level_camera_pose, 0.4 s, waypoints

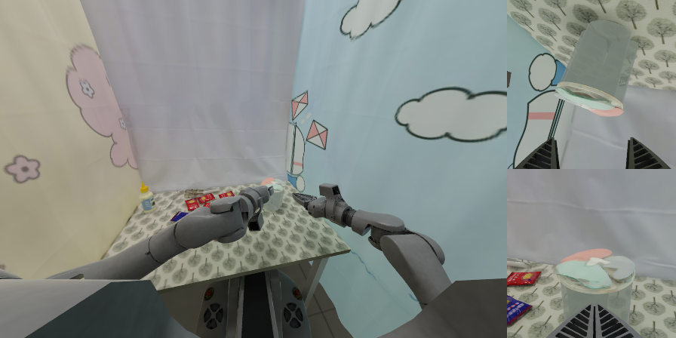R 206 410 545, -47 29 83, 87 0 49, 0. L 56 363 521, 31 37 88, -93 32 20, 62. Base. Camera 588, 1 45 89, 100 -2 0
R551603386453529583587500549000 L514591380531537588407532520062 B500500500

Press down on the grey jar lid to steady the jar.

B519499494
